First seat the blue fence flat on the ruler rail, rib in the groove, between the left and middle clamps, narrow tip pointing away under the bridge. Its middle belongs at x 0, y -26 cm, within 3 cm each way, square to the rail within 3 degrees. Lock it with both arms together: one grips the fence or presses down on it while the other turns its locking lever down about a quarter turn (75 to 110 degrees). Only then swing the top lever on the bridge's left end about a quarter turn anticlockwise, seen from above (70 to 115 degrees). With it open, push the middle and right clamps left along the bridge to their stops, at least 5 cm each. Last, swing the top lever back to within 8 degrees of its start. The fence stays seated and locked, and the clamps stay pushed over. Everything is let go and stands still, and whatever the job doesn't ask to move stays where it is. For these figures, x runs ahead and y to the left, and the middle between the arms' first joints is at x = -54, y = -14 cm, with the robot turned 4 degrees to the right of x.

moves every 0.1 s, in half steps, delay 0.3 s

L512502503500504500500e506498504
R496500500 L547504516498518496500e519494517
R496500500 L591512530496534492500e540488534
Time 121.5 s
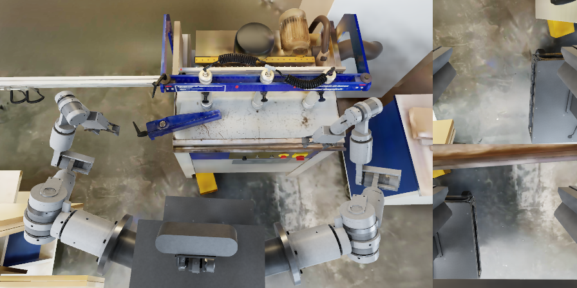C573 R615790338499600500600501496076e648754297 L381787350503600502600497493076e350757313

L632518538496546492500e558480547
L660520539494556490500e575470557
L680522538496562490500e589460562
L684524538500564494500e595450562
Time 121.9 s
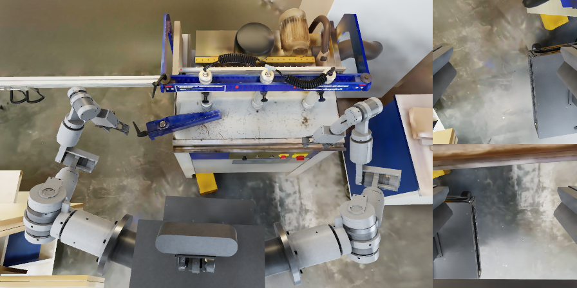C573 R615790338499600501600501496075e648754297 L391789353505600499598495480075e354756315

L678524536502562496500e601440560
L666522537504556498500e602434551
L646516542510552500500e600430542
L622512551514546501500e594430532
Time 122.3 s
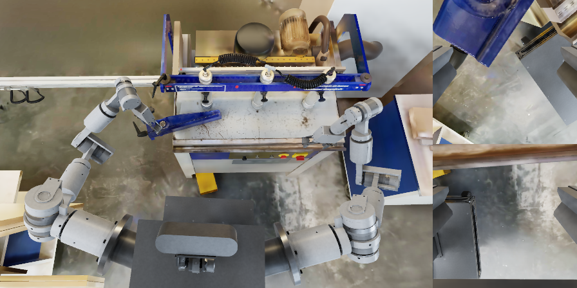C573 R615790338499600501600501496075e648754297 L433797362509599491575488435075e375746329

L598506554514538503500e583434524
L574498553514530503500e567442515
L554494544514522501500e548456508
L529492529508512502500e526474505
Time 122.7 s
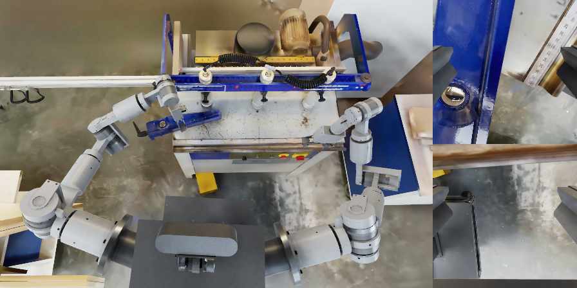C573 R615790338499600501600501496075e648754297 L461802371504600495545494411075e395733337

L513492511e510488502
L504492504
L502494500
L502496500
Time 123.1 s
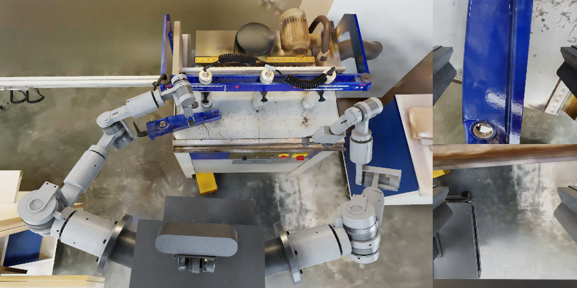C573 R615790338499600500600501496075e648754297 L470803378502600502533501406075e405725339

L500496502
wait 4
L502508506502502500500
L504516510
L502520510502504500500
L503520512
L502522508
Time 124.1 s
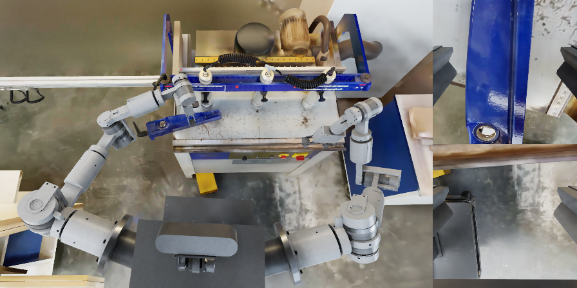C573 R615790338499600500600501496075e648754297 L471802379503600503531502405075e405725339

L502522506502502500500
L500524502
L498524500
L498522500
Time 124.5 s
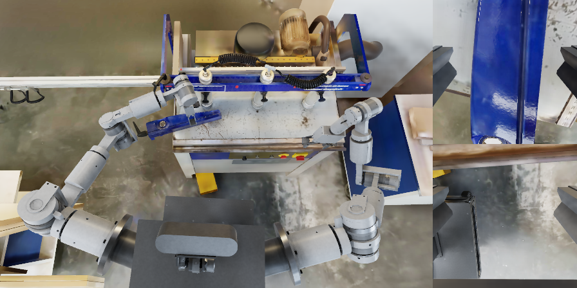C573 R615790338499600500600501496075e648754297 L472807382503600504530503405075e407726338

L498522500498500500500
L496522498
L494520498
L490520498498500500500
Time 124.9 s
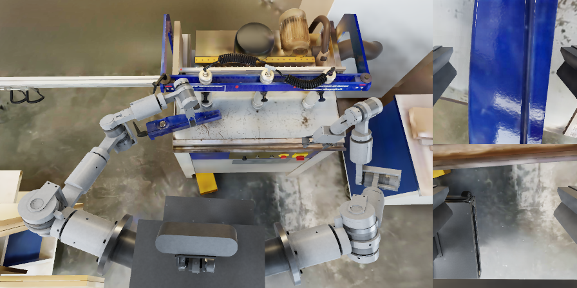C573 R615790338499600500600501496075e648754297 L472811382503600505529504404075e407728337

L488518497
L488514497498498500500
L484514497
L484514497498500498500
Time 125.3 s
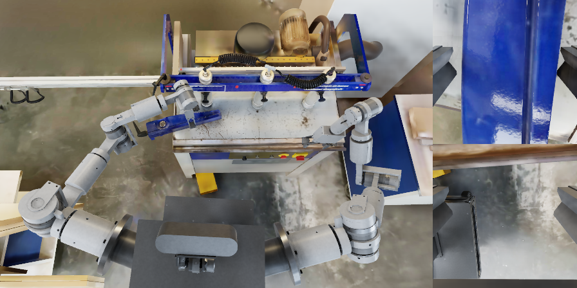C573 R615790338499600500600501496075e648754297 L471816381503600503529502404075e406730336

L484514497
L490508498
hold
hold
